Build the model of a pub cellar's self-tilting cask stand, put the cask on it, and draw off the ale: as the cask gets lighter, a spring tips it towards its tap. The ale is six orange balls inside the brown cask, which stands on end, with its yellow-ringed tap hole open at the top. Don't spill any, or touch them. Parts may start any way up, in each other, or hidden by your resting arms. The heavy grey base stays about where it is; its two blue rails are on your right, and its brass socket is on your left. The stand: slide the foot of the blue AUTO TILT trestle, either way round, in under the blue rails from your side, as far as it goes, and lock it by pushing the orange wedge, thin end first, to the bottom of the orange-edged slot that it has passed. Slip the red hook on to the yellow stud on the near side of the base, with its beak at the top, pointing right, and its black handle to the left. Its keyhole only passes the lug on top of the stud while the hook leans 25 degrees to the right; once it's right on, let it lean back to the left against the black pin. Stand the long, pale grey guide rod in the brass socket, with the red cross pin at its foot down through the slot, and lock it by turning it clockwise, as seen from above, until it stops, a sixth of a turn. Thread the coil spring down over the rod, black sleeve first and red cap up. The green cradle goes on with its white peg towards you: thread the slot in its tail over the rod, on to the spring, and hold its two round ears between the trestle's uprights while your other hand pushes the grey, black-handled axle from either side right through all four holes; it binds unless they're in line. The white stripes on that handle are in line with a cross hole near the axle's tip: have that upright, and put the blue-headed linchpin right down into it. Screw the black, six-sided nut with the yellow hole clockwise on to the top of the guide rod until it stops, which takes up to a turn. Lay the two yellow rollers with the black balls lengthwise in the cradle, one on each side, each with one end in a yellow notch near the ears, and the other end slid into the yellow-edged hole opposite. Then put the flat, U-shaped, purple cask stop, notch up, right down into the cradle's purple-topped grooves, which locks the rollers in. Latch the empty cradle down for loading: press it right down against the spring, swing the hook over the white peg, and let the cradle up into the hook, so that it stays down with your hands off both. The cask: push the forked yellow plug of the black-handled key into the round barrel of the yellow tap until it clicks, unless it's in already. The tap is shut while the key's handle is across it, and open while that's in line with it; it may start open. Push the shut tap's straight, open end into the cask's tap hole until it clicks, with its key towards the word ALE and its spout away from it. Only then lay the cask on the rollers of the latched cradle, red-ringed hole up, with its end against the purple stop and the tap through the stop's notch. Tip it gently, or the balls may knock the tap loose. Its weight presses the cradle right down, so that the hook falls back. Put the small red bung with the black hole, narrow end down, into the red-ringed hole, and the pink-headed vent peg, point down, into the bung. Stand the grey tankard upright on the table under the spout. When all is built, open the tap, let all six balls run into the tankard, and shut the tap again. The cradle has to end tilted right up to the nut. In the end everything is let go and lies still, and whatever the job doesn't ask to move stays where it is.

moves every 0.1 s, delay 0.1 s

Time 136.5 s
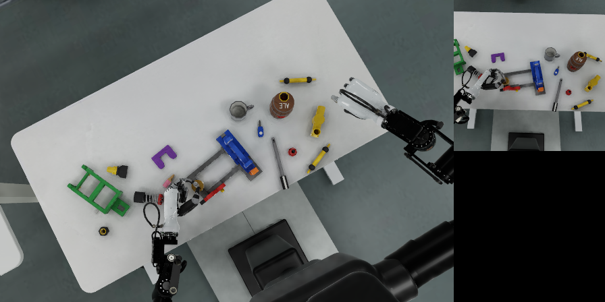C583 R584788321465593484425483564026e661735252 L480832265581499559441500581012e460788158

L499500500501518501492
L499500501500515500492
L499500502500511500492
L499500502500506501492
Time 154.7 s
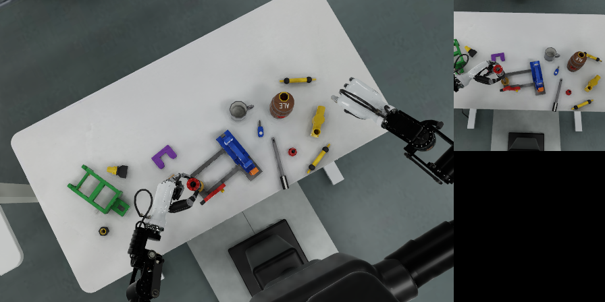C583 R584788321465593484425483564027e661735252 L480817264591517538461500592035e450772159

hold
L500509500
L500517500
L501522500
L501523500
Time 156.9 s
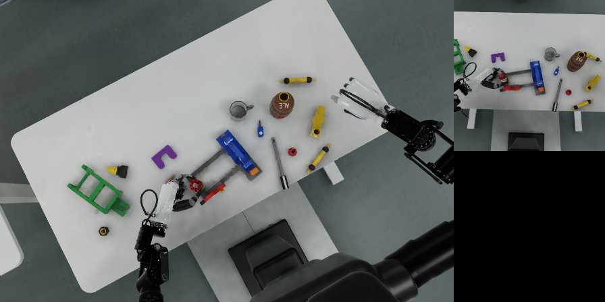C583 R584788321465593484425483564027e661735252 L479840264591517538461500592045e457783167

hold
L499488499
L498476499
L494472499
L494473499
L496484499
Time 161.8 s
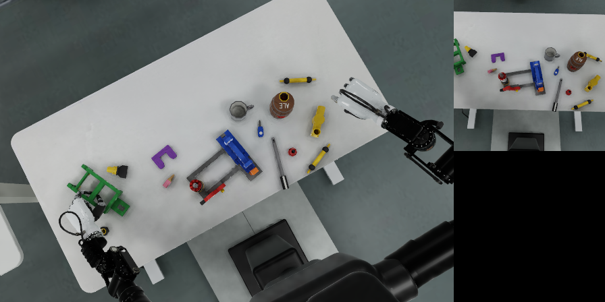C583 R584788321465593484425483564027e661735252 L396846256524562574411484542015e455778175

hold
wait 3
L499486500
L499472500
L497467499
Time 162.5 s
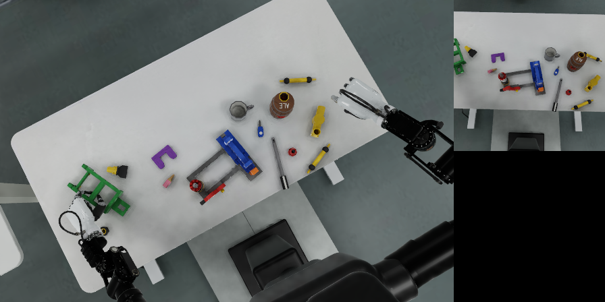C583 R584788321465593484425483564027e661735252 L396841256524563574410485542015e453775171

L498471499
L499483500
L499493501
hold
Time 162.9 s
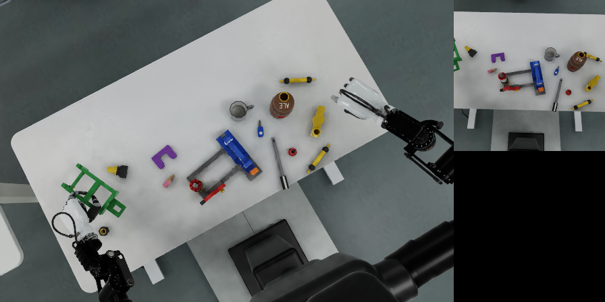C583 R584788321465593484425483564027e661735252 L396834256524563574411484542015e449770166

hold
R500500500500500500506 L510492505499502500490
R500500500500500500506 L519485508498504500490
L533474515497508502490
L543467518495510504490
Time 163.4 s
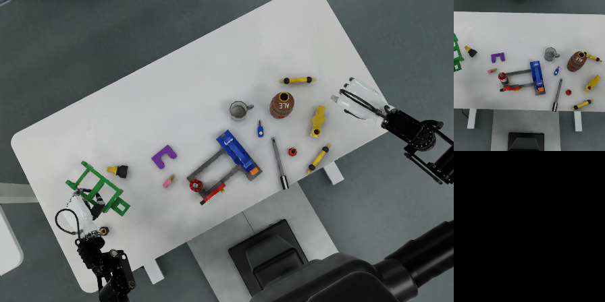C583 R584788321465593484425483564028e661735252 L402830258527565571412486546015e448767164

L550461522495512504490
L551460522495512503490
L551459523495511503490
L551459523495511504490
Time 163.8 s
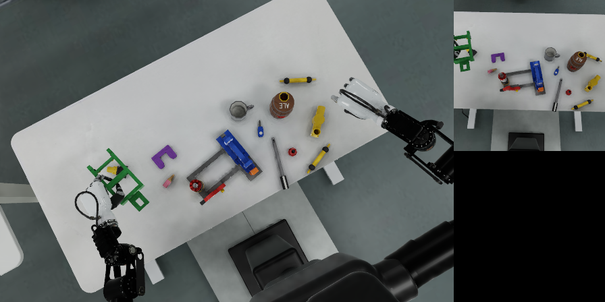C583 R584788321465593484425483564028e661735252 L425813268535573559423487562015e445757164

L551459523495512504490
L552460523495512504490
L554460525496512503490e504476528
L555459525496512503490e506472532
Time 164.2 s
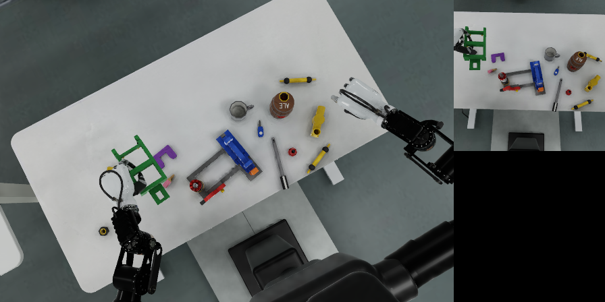C583 R584788321465593484425483564028e661735252 L443800275539579548433489573015e446750171

L553459524495512504490
L555459524495513504490
R488494497496503504500 L551458524495512505490
R475488494492506507500 L552458524495512504490
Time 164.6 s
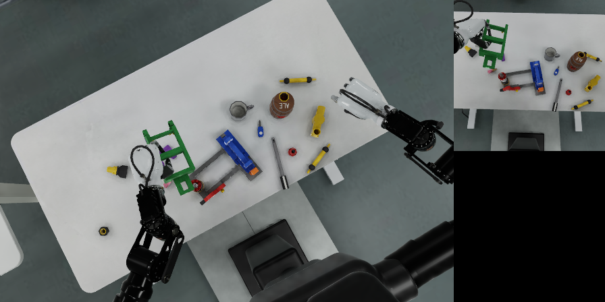C583 R584788320464592484426483566028e661736253 L465784285543584533447494584015e451734185

R453479489487510513500 L553459524495512504490
R438472485482513517500 L553460524496512504490
R430469482481513519500 L549464522496511504490
R427467482481513520500 L545467520496509503490e545473525
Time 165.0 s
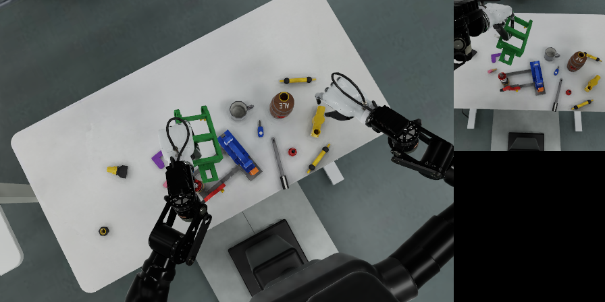C583 R566780316444578473444488582028e654744262 L485768294543588519462499592015e464721198

R427468481481513519500 L534476514497507502490e539476516
R427466481482513519500e465433518 L521482510499505503490
R428446490483519522500e459416509 L510493505
R422437492482523524500e449422505 L506498502
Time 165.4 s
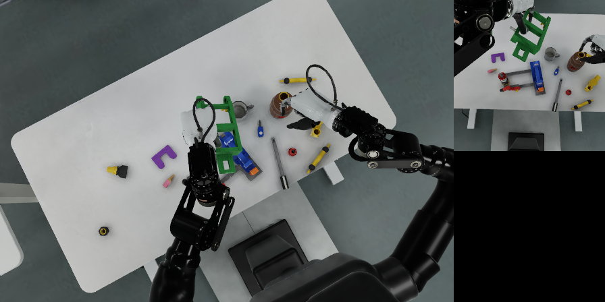C583 R541776307424554464460506592028e639739272 L497759299542590512470502595015e477714205

R422441491484520522500e444438504 L502500501e508489498
R428450488490514517500e445458502 Le510487497
R449474486498504508500 L499498501
R468499488
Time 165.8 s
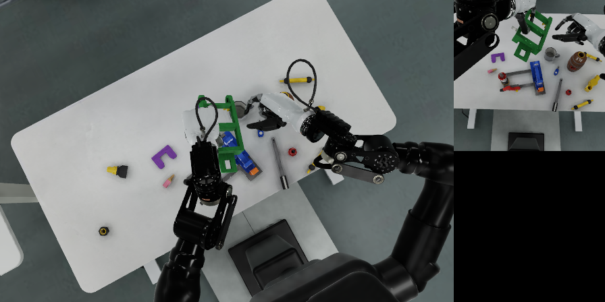C583 R515759303406526476481519596028e622720274 L497759299541590512470501596015e479711205

R485504494
R495502497e494494498
Re498494497
R499498500 L500498501
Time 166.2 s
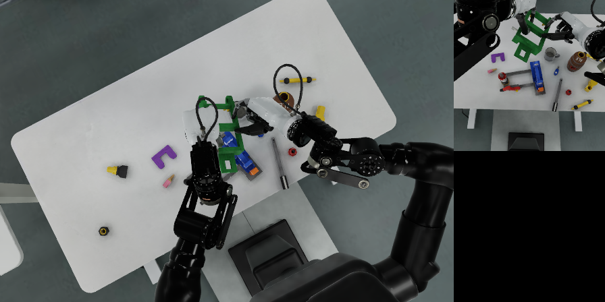C583 R509760301406526476480519596028e615718274 L497760299541590511470502595015e480711205

hold
Le503496499
Le503496499
hold
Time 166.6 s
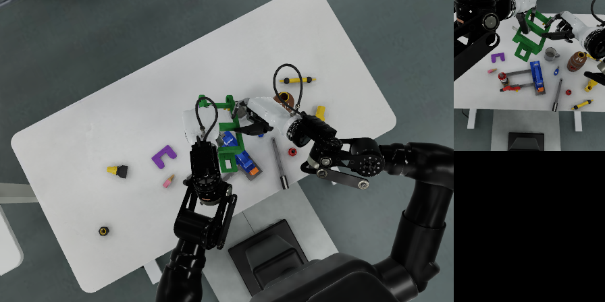C583 R509760301406526476480519596028e615718274 L498759299542590512470502596015e480710204

hold
hold
R495502497
R490504495500499499500
R488504495
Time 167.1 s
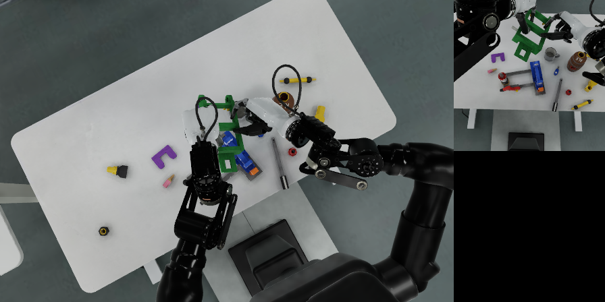C583 R508760301407526476480519596028e614717274 L497759299542590512470501595015e480710204

R488503496e486488495
R493502498500500500469e491488494
R496495498502499501469
R499497500501500501490
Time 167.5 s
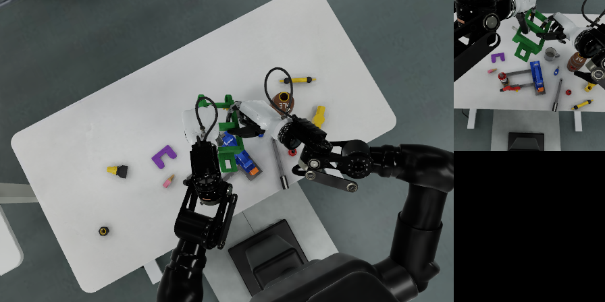C583 R505762299407527475480520596016e610715273 L497759299541590512470501595015e481710204

R499497499500500500490
R499497499500499500490
R498497500
R499498500
